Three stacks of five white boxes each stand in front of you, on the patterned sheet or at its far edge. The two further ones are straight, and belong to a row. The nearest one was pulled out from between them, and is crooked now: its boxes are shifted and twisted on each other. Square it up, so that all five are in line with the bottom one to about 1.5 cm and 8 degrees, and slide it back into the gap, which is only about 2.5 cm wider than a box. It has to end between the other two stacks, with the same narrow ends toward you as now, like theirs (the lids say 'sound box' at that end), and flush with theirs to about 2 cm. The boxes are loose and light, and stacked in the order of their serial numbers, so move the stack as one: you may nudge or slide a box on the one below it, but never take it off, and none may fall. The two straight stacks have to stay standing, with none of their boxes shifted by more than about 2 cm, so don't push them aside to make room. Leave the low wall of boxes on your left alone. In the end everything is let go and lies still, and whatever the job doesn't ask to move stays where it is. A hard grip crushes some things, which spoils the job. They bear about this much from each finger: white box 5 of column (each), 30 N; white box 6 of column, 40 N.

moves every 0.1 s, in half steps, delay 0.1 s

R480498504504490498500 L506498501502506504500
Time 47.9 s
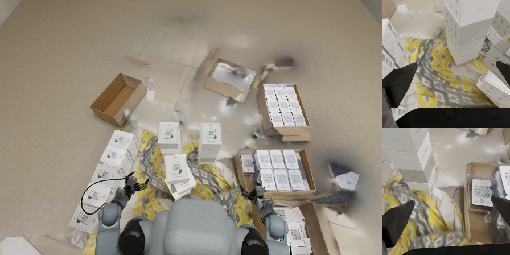C562 R593785309483559579598502520102e586733162 L431782320527558577594502465102e422736172

R461494509507480493500 L512496500505514505500
R447496511507476493500 L516496498507518507500
R443496511507474493500 L514500498507518509500e466474502
R439494512509470493500e550484514 L516500498507520509500e464476505
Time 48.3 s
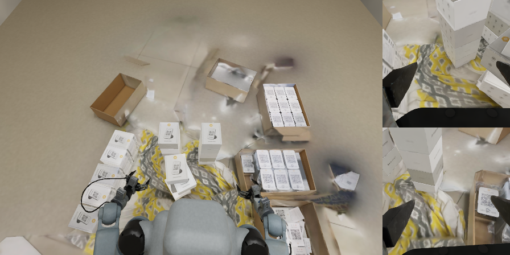C562 R585783311475556579595496532102e590732163 L434780320532556577590508456102e419735173

R437492514511470493500e553488520 L518500498507522509500
R435496510509470491500 L516498498507522509500
R433496511509468491500 L516498498507522509500
R429492515511466491500 L518498500507522509500
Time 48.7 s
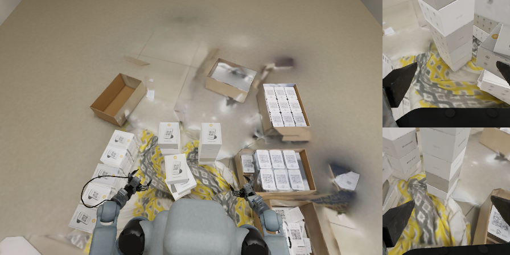C562 R573782314462552576585487551102e600731167 L438779320541553574581517443102e412731174

R430492517511466491500 L518496500509522509500
R428490517513466490500 L518496500509524511500
R427490515513464490500 L518498500509524511500
R427492515511464491500 L520496499509524511500
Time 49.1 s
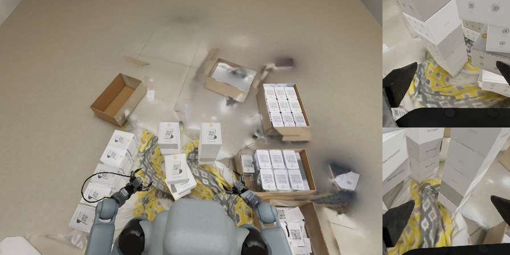C562 R556780317446549568566475571102e613733178 L443778320550551569567528431102e406730178

R430492517513464488500 L520494501509524511500
R428490517513464488500 L520494501509524511500
R427490515513466490500 L520494501509524511500
R429490515513466490500 L520496501509524509500
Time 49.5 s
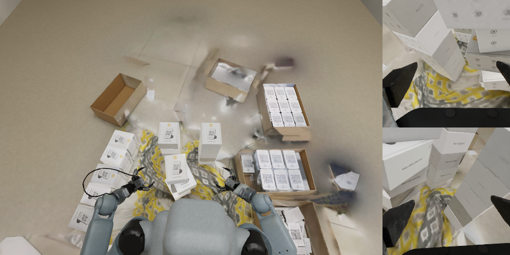C562 R542778321434548558545463582102e623736193 L447777320558551563551538423102e400729183

R429492515511466491500 L520494501509524509500
R432490517511466491500 L518496502509524511500
R434490516513466490500 L518494502509522511500
R436490516513468490500 L516496502509522509500
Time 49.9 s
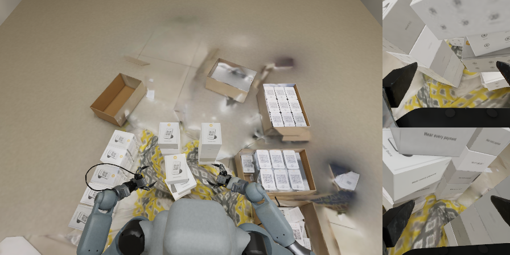C562 R529777323426549546524456586102e629740209 L451775320564551557536545419102e395729187

R441492515511472491500 L516496500509520507500
R463492513507482495500 L508498501505512505500
R469492510506486497500 L508498501505510505500
R467496508505484495500 L510498501505512505500
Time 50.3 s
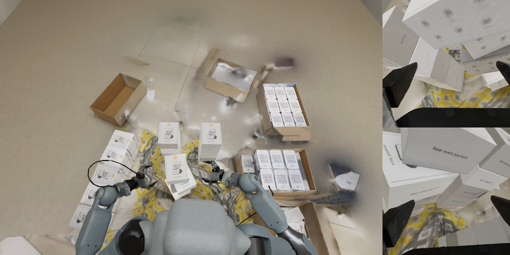C562 R520775325422551536507449586102e629746224 L454775320568552552524551417102e391728192

R467494508505484495500 L510498501504512503500
R479494509504490498500 L504500501502508504500
R483496506504492498500 L502500500502504504500
R482498504504492498500 L504500499502504502500
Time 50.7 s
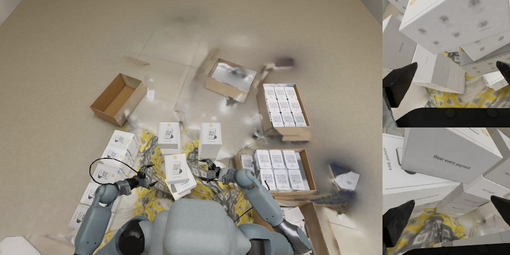C562 R514775327420552530497447585102e627750231 L456774320570552549517554417102e389728195

R484498504504492499500 L506498501502506502500
R486498504502494500500 L504498501502506502500
R488500503502494498500 L502498502502504502500
R486498504502494498500 L502500500502504502500
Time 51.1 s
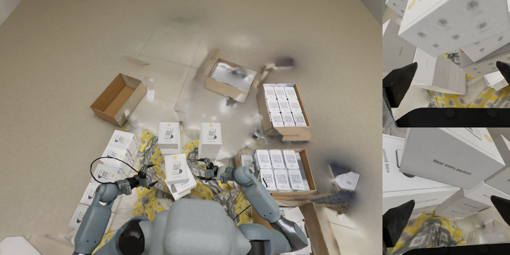C562 R511774327419552527492445583102e625752236 L457774320571552547514555418102e388728196

R486498504502494498500 L504500499502506502500
R492498503
hold
hold
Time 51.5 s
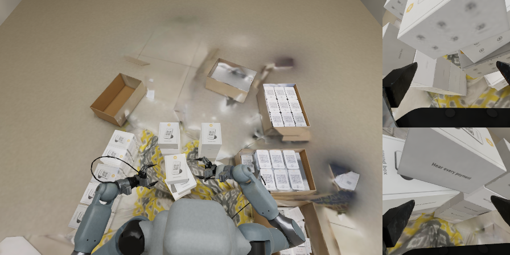C562 R510774328419553525489444582102e624753238 L457774320572552546511556418102e387728197

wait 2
R486500500 L515500504496500499500
R472500500 L529500508494500497500
R459498497 L542498513493502495500
R451496498 L550498514491502495500
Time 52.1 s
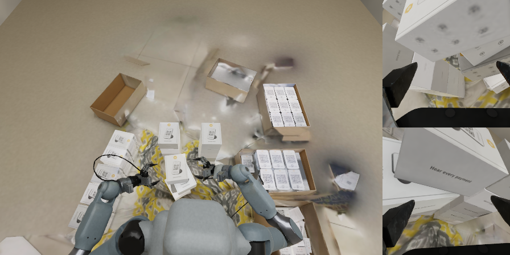C562 R506774328419553525490445583102e622755240 L460774321573553544512553416102e385728201

R455496498502496500500 L548498512491502495500
R462496499 L543496509493502495500
R476498499 L529498504
R482498498 L520496501
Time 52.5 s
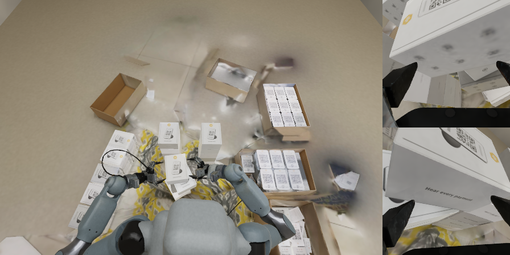C562 R498774328419553525488444582102e617759245 L469774324575553540513548413102e381728209

R496500497500496500500 L515498494500496500500
R503498490500490502500 L516496486500492500500
R510498485498484502500 L526494470500488498500
R516500482498480500500 L531494462500484498500
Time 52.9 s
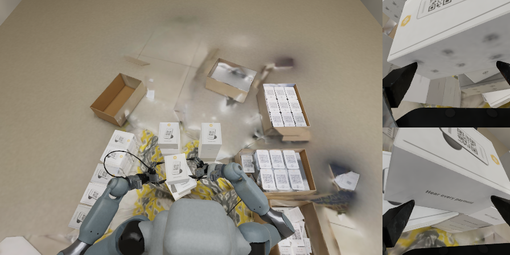C562 R498774327417553520484444581103e617759246 L471775322571554545518548414102e383729204

R518500484500480500500 L537492457500482498500
R516500486500480500500 L539492457500482498500
R516500486500478500500 L539490459499482496500
R516500486500478500500 L539490459499482496500
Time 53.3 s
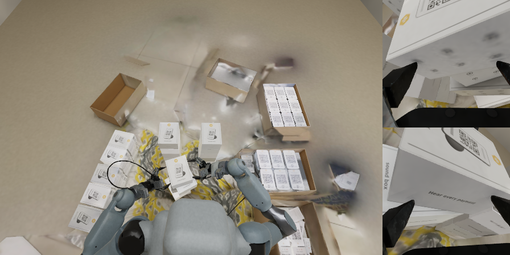C562 R502774324416553509473444578103e619757249 L475775317564554554529548418102e390728193

R513500488498484500500 L536490463499486496500
R509500491498488500500 L530490470499490496500
R507498495500494500500e518480512 L516492482
R506498499e521476507 L506494487
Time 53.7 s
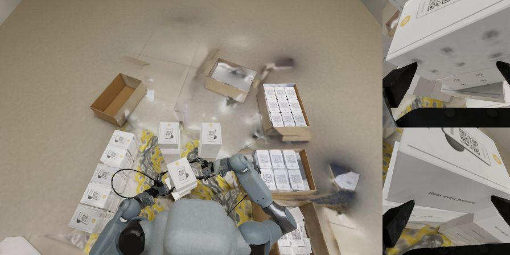C562 R504774323415553500465444575103e620755252 L479775311559553561538548421102e397725184

R517508506 L490500485
R528514513 L474510483
R528542515 L474540485
R522562511 L477564491
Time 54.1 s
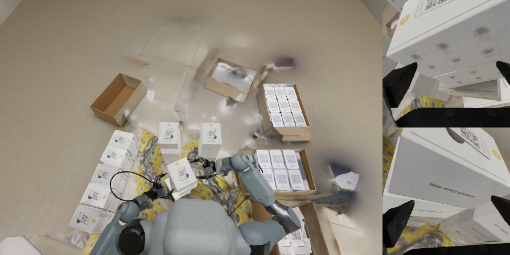C562 R508776324415553499464443574103e622752252 L477776309560552561538548421102e399722180

R515568506 L483568492
R506542503 L489544495
R500534500 L496536499
R498532500e498502498 L498534502
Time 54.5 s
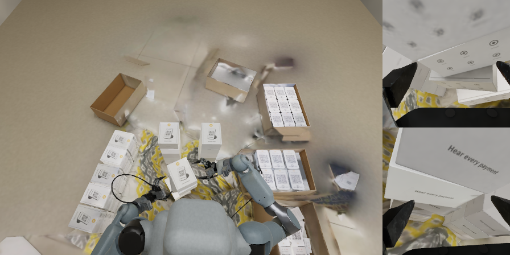C562 R510786325415553499464444575103e622753250 L474786307560553560538548421102e399723180

R498534496e498504498 L498532502
R500528498 L500526502
R500524498 L500520500
R498518498 L500516500
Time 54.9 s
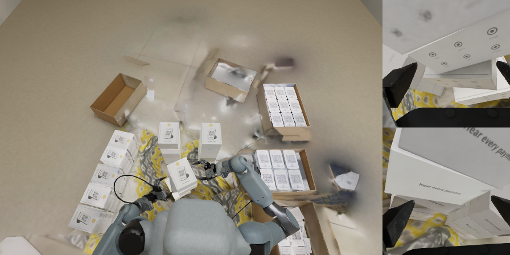C562 R510792325415553499464444575103e621754249 L474793307560553560538548421102e399725181

R498516498 L498514502
R498514500 L500514502
R498514498 L500514502
R498514498 L500512500
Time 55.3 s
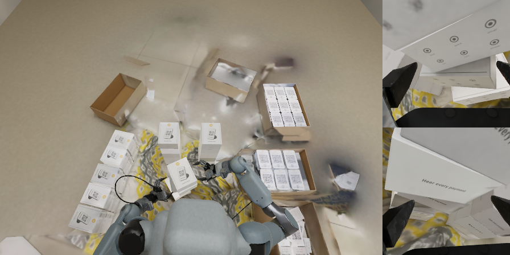C562 R510795325415553499464444575103e621755249 L475796307560553560538548421102e400727181

R498510498 L498508500
R500504500 L498504502
hold
hold
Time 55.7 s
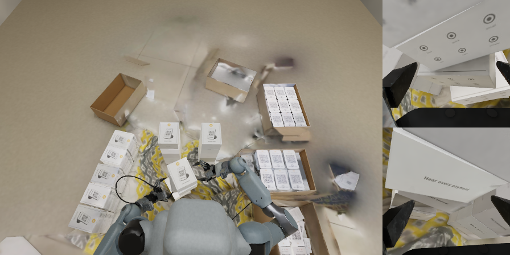C562 R510796325415553499464444575103e620756249 L475797307560553560538548421102e400727182

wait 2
R491500493500496500500 L510500503500498500500
R482500488 L523500503500496500500
R478500487500496500500 L531496504502496500500
R480498484500496500500 L533494506502496500500
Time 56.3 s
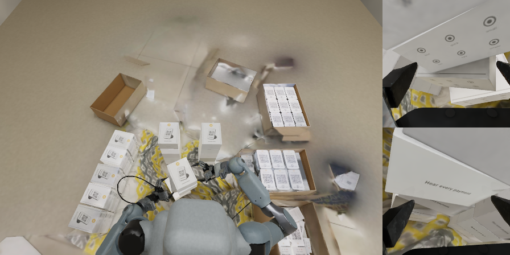C562 R508797324415553498463444574103e619756249 L477797308558553562539548421102e401729182

R482498488 L527494507
R485498490 L521492507
R486498498500502500500 L503494512500504498500
R484496500500506500500 L494494513500508498500
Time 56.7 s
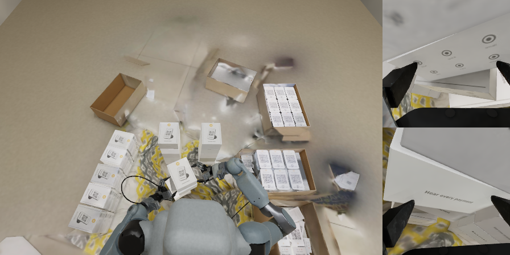C562 R505797323416554498463444574103e618757249 L481797309558553562540547422102e401733184

R474496501500512502500 L481494523502516500500
R470494504500516502500 L475494529502520500500
R466494504501518504500 L468496536502520502500
R466494502501518504500 L470496536502520502500
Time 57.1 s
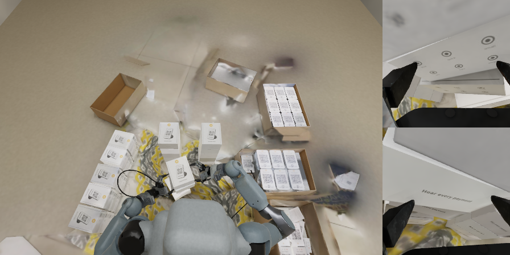C562 R502797325416554507471444578103e617759247 L477797313564553556532547418102e396734190

R471492498498512502500 L475496529502516500500
R475492495500508502500 L483498522502512500500
R487494496 L487498512502506500500
R497496492 L488498502
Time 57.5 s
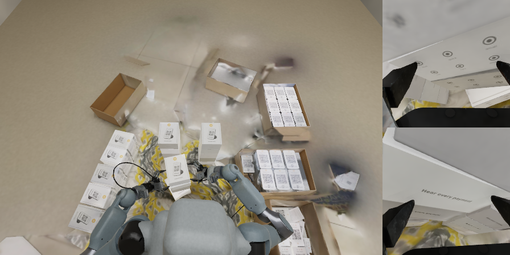C562 R499797327417554516479444580103e616760244 L472797318569553549524548415102e390735199

R514504500 L479506493
R531512506 L468514490
R533542508 L470544490
R525564503 L479564491
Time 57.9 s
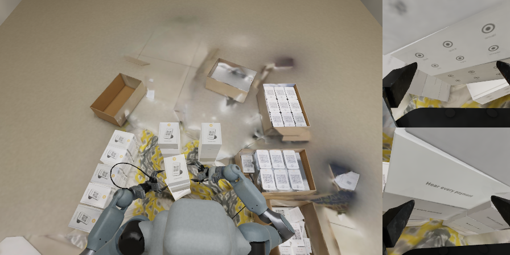C562 R501798327416552515479443579103e617760242 L468799318570552549523549416102e390734198

R518570498 L485566492498502500500
R510544497e488512485 L492542497
R504534498e486512488 L496534501
R500532498 L502532500
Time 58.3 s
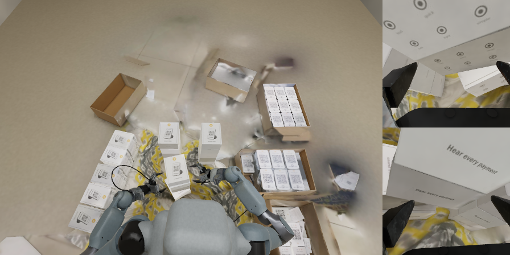C562 R504809327416553515478444580103e616761240 L465809317570553548522548415102e391736199

R502534498498502500500 L502532498
R499528496 L502526498
R499524496 L500520500
R498518498 L500516500
